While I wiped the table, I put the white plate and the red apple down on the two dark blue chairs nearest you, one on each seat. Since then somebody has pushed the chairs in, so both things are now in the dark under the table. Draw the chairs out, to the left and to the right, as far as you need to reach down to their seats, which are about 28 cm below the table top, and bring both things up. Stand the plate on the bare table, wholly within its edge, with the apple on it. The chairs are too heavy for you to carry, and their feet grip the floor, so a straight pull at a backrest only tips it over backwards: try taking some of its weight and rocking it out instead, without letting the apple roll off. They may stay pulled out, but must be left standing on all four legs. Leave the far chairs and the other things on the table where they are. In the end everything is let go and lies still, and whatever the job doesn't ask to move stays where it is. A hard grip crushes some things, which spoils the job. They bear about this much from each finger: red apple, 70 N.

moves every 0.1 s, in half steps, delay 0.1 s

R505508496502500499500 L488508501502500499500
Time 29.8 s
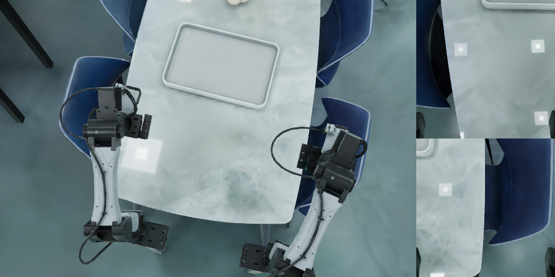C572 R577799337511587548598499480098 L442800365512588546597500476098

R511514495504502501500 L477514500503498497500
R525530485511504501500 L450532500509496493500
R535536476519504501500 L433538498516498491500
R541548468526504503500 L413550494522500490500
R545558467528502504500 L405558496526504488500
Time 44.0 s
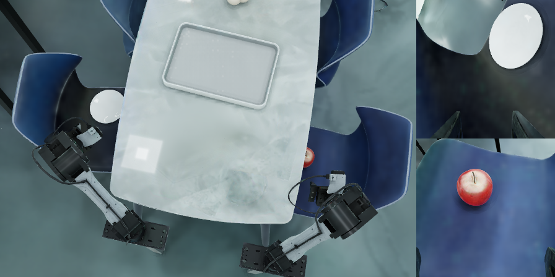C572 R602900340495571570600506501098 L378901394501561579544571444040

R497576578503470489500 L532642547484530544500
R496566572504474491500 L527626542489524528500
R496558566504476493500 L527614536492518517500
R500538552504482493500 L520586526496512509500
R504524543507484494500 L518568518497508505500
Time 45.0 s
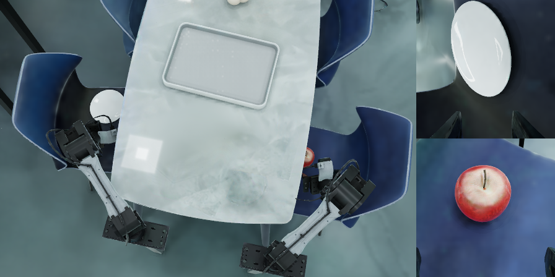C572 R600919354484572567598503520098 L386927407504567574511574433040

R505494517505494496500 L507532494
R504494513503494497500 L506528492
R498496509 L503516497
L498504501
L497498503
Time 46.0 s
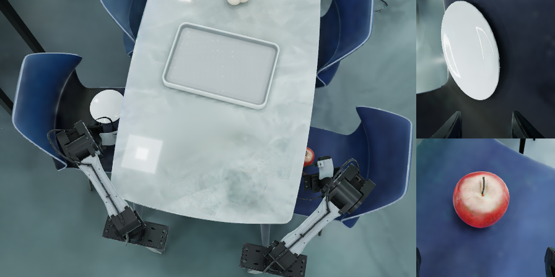C572 R600919357483571568597500523098 L386931407503567574511573433040

R488536532 L510558535508506500500
R486550546 L514566535510508499500
R485558550499506502500 L514554534508506498500
R489558549497508503500 L513540530503504495500
R494554545496510501500 L509516533503502495500
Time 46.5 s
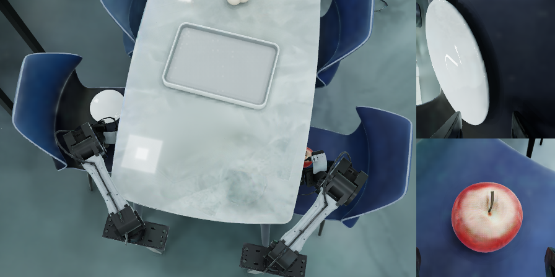C572 R596927365481570568596500527098 L387943413504564577507577436040

R499548542498510501500 L507506533
R500544537498510499500 L509508531498500492500
R504544534496510499500 L507510531496498493500
R506534527496510499500 L502506530496498495500
R507524519498510499500 L504504528496498495500
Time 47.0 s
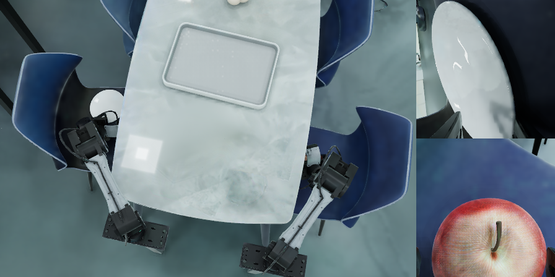C572 R594936374481570568596500527098 L387943421505562578506578437040

R509514508496510501493 L504504515501496496493
R509510502496508501493 L505504505505496496493
R508506500498508499486 L506506492511496495486
R508506498498506499486 L504504484517496495486
R507508494496506499486 L504500478521496492486
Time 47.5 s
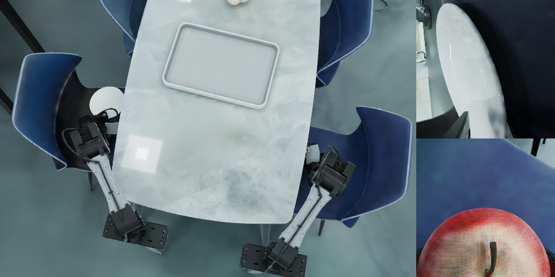C572 R594938376482571569597500526083 L387943425503558582505581442025

R505506495496506501486 L508502471520498490487
R505498495498506501493 L508492471513500488489
R504490493498504501493 L502480470507500488493
R504470491498504499493 L497458476500500494495
R505450488 L495436483498500501500
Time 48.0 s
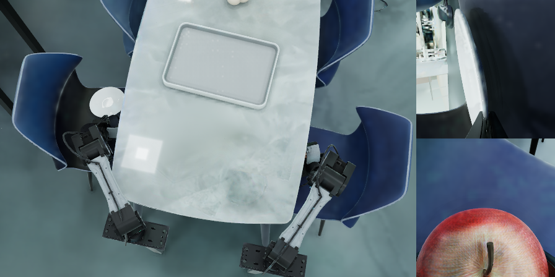C572 R594938376482571568597501524079 L389941422503547588505588453004

R505430488 L496422493496500507500
R512414499 L492416502498500513514
R521408515509500495490 L488434510499500513496
R524412524513500494490 L485446515503500512495
R519432522511498495490 L488456516505500509500
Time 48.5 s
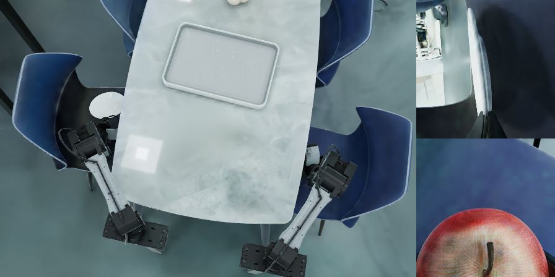C572 R593932372482574565597503523079 L390935417501552586504586448003

R514450513508498498490 L490456517504500507500
R512458511508498498490 L488456518505500505500
R515456515509498495490 L488456518505500505497
R515456515511498495490 L489458520505502505497
R515456515511498495490 L489464520507502504497
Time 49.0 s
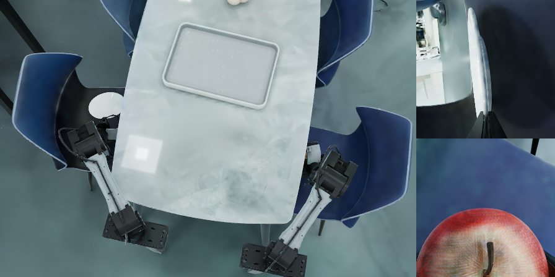C572 R593930372482574565597503523079 L389933417500552585503585448003

R515460516509500495490 L494474514505502503497
R513468515510498497490 L497490505
R507482509506498498490
R500496500
hold
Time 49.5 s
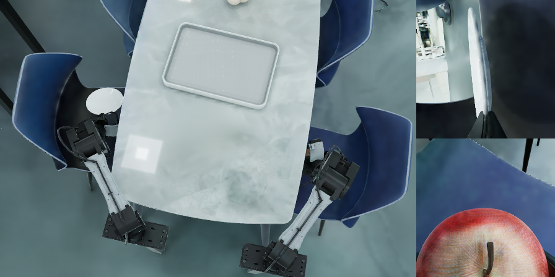C572 R595925374483572568597501523079 L388929420499550586501586450003

hold
hold
hold
hold
hold
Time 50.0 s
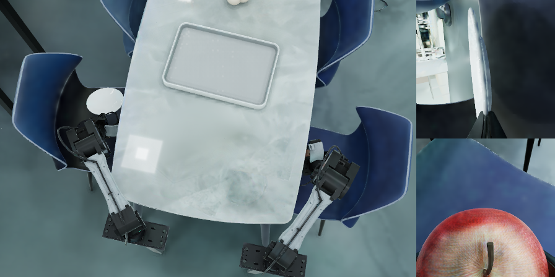C572 R595925374483572568597501524079 L388929420500550586501586450003

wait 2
R506502498 L496488501502498499497
R509502495 L493478504
R523504491 L486448508506498500497
R534508488 L477420513511496501497
R542498486 L468386513513494501497
R548488493 L462366511512492499497
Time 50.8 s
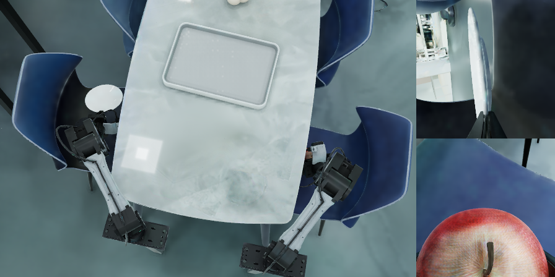C572 R598925371483572567597502523079 L388922421500548587500587452003

R539468497503504497490 L464352504510490497497
R535444505505506496490 L470344498508488498497
R527422509505510496490 L483344490505488496497
R521416502502514499490 L490344486503488497497
R515422494499516502490 L510356485503494497497
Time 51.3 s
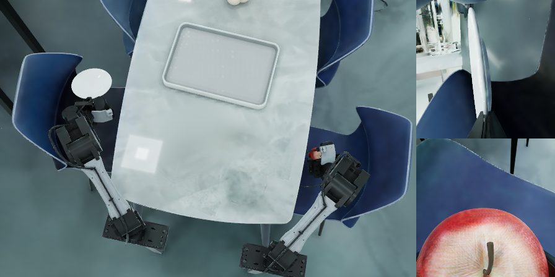C572 R604917370486571569598499520079 L384890422497544590501590456003

R515430487495520504490 L531366485503500497497
R517432487495522504490 L571390486503514497497
R520430488497522503490 L607408488501526496497
R520428490497524503490 L638432481501536496497
R521428488497524503490 L651448469503540497497
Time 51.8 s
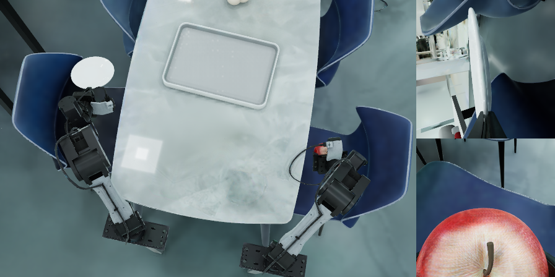C572 R606900369492570571599499512079 L394863419504543590499590457003

R520430488494524502490 L649470447503538497497
R520430488494522502490 L647486431499536498497
R513432488496520501490 L646498421499534498497
R505432488496518501490 L645498419502532499497
R490436488496512501490 L642498416504530499497
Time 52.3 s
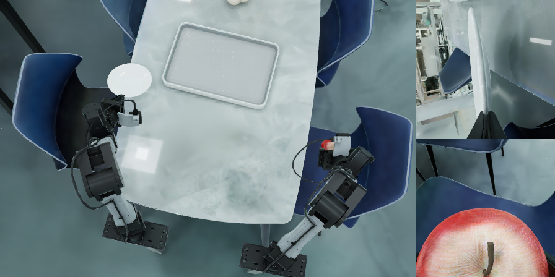C572 R608884368499571571600500502079 L426856406528542587490591460003

R481438491496508499490 L640502414502530499497
R473438493495504497490 L638504415502528499497
R463440496 L636506415500526500497
R458442498495500497490 L632508415498522499497
R458446498 L626508416498518499497
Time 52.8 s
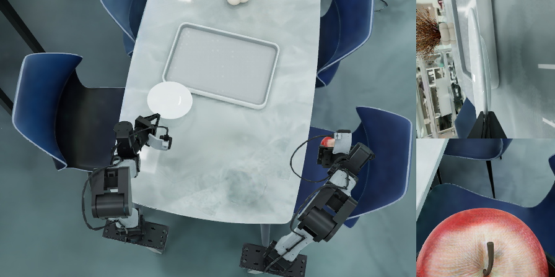C572 R603869366501571570600499501079 L458854387549539578479592468003

R451458497495500497490 L623508421497516497497
R447468496 L619508422497514497497
R436482495493502498490 L617514427495510497497
R430492497494502500490 L611516431496508499497
R429496498494502500490 L601530446494502500497
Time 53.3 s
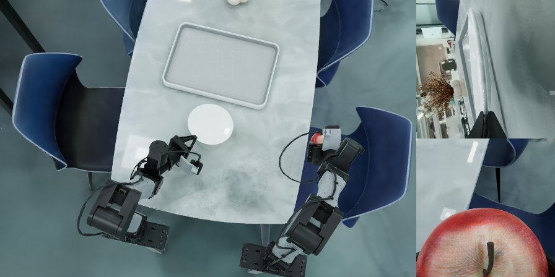C572 R592859366499571571600496505079 L490853367567537564472593476003

R430498495494504500490 L592544459494496502497
R432498496493506498490 L571568478491488505497
R432496496493506498490 L557572496491482505497
R433498498493506498490 L537552514494480502497
R434498496493506498490 L527536521498480501497
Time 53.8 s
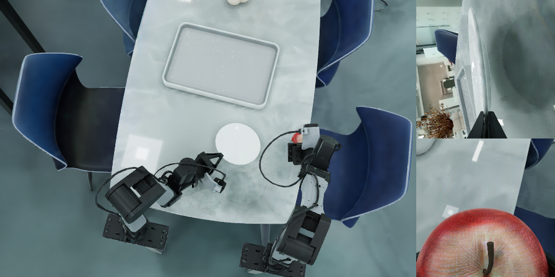C572 R575857366497571570599495510079 L510861355573538557469592477003

R434500496493508496490 L511532524498482501497
R436500495493508496490 L504538522497484503497
R438498495493508496490 L499540519495486504514
R440498494495510495490 L501536516493488504509
R441498496495510495490 L502532516490490507513
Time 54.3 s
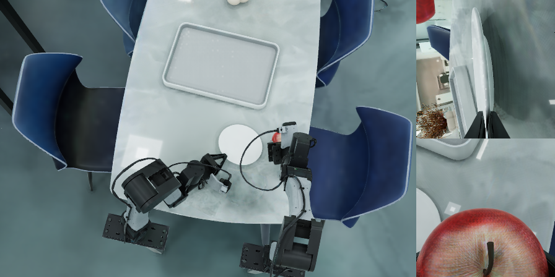C572 R558854366495572569599494515079 L513866357570539560469592476010

R441498496495510495490 L499540513487490512506
R441498498495510495490 L496542509484490515509
R442492502496510495490 L497532511485492515506
R448490507498512494490 L496522509491492511500
R450486514502512493490 L496510509495492505500
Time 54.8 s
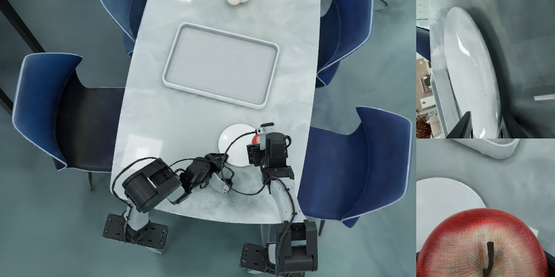C572 R541855363492575565598494519079 L513871357566550556462587468024

R455488523505514495490 L483512499495490504500
R458492529505514495490 L474512491497492503500
R461502532503514495490 L463508479495492505500
R462510534503514495490 L451510468492492509500
R464508533503514495490 L448490465491492511500
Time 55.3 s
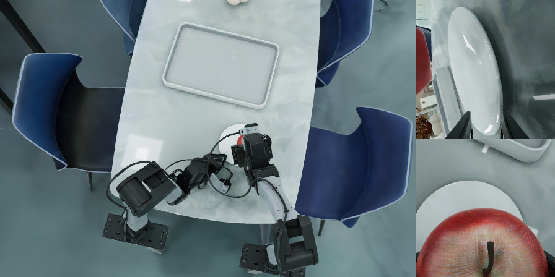C572 R530856364493576565598492519079 L511869355566550556462587468025

R468506532503514495490 L448476465489492512500
R478500531505514496490 L459458472491490511500
R485498529505512496490 L467450480492490509500
R495494526505512495490 L479472493493490506500
R499494525505510495490 L495482512498490501500
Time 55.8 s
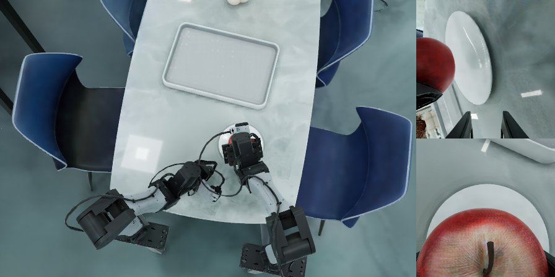C572 R524858365494576565598493518079 L502860347562558552456581462025

R501492525505510495490 L499502513499492502500
R503494524505510495490 L495516510495492505500
R503494524505508495490 L495516510496492507500
R500494523503508495490 L495516510496492507500
R501496516503506497490 L495514510497492505500
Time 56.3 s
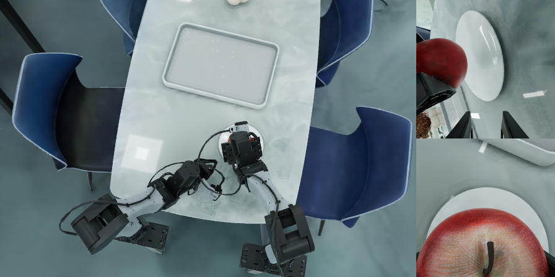C572 R523858367496575566598491516079 L503858347562557553457582462025

R503496510501506498490 L495512505497494503500
R503500503 L497506503
hold
hold
R501504498
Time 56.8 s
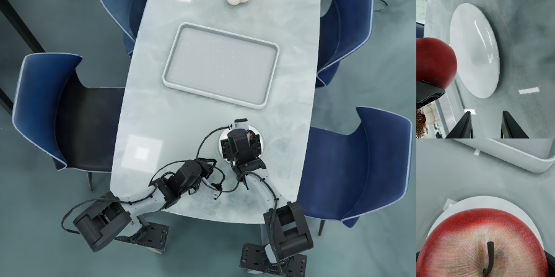C572 R524857369499574567599490513079 L502859348560559554457581460025

hold
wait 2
R500506500 L498498501
R502512499 L496494501
R506524500 L490484503
R509534502 L485472504
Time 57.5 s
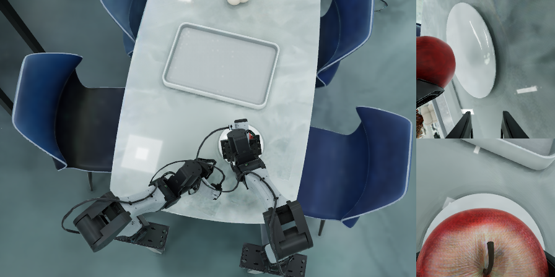C572 R523858369499575567599490513079 L501860348558561554455579458025

R512546497 L479456508505502496500
R517560487493498498490 L481450507507504494500
R519560480493498498490 L481448507507506494500
R517552481493498498490 L481450505507506496500
R513540480493496498490 L481450505505508496500
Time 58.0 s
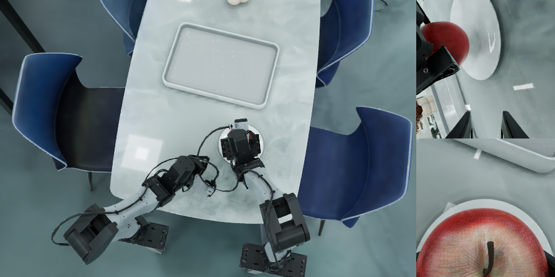C572 R524863371498572569599491512079 L495854349556562555457579456025

R512534482493496498490 L481450505505508496500
R511532480493496498490 L485452504507510496500
R511530480493498498490 L488456501507510496500
R513528480493498498520 L494466500505510496500
R512524482493498498520 L498472499505510496500
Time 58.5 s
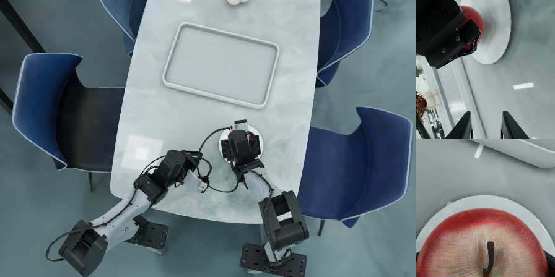C572 R524864371498573569599491513082 L490847351557561555457579456025

R513524480493498498512 L501480498505508496500
R513526480493498498500 L503486497506508498500
R509522481493498498500 L503488497506506498500
R505514488 L503490497504506499500
R500506494 L503490497504506499500
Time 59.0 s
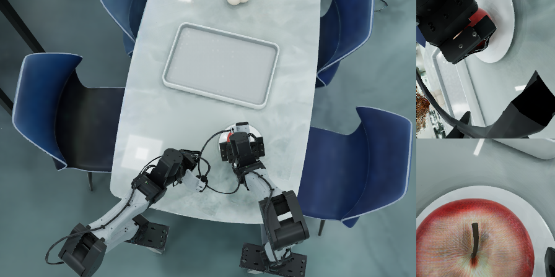C572 R525867369499574567599490513098 L490846351558561555457580457025

R501504496 L504490499504506499500
L502490499504504499500
L502492499
hold
hold
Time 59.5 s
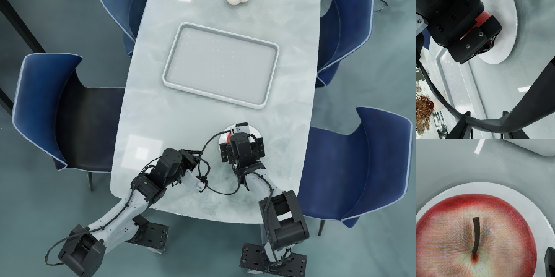C572 R525867369498575567599490514098 L490844351559559555456581460025

hold
hold
R500492494
R501484487
R501464475
R499438467
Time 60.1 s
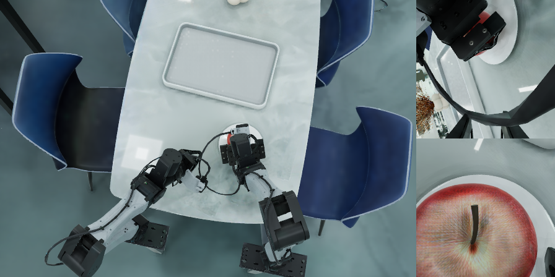C572 R526868367499577564598489514098 L490844351559559555456580460025

R503414460509500504500
R507404452509500504500
R526402447507500502500
R542404449507500502500
R554414457507500502500
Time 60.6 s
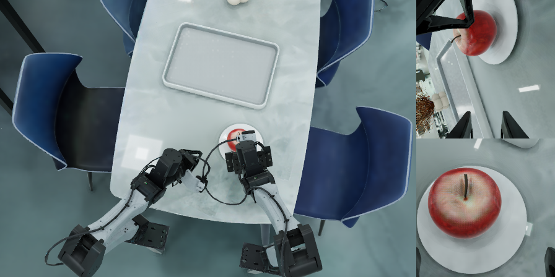C572 R530853355499577564598490514098 L490844351559559555456581460025

R563420465509498502500
R548438478507496502500
R528448488507494502500
R506462500507492502500
R498464509509494502500
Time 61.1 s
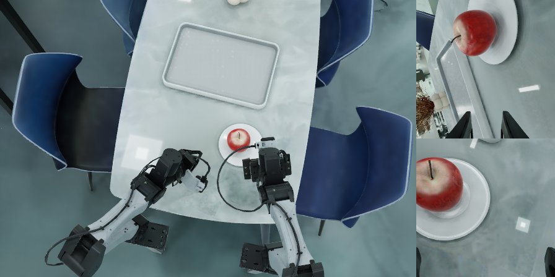C572 R542844347501577564599490511098 L490844351559559555456580460025

R495466512509494502500
R495466512509496502500
R495466512509498502500
R495466512509498502500
R497470511509500502500
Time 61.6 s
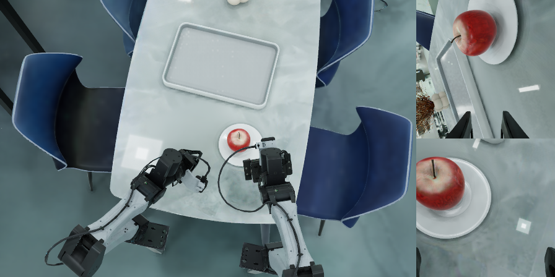C572 R542842348499576564599490513098 L490844351559559555456580460025

R498480507506500500500
R499492502
R499496502
hold
hold
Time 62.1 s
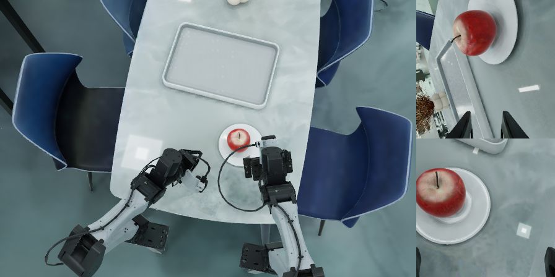C572 R542840349499575567599490513098 L490844351559559555456580460025

hold
hold
hold
hold
hold
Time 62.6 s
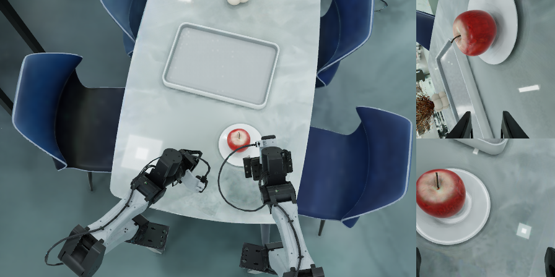C572 R542839349499574567599490513098 L490844351559559555456580460025

hold
hold
hold
hold
hold
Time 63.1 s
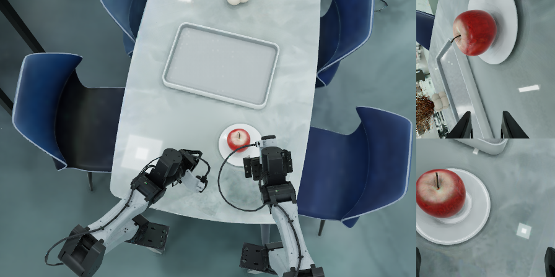C572 R542839349499574567599490513098 L490844351559559555456580460025

done
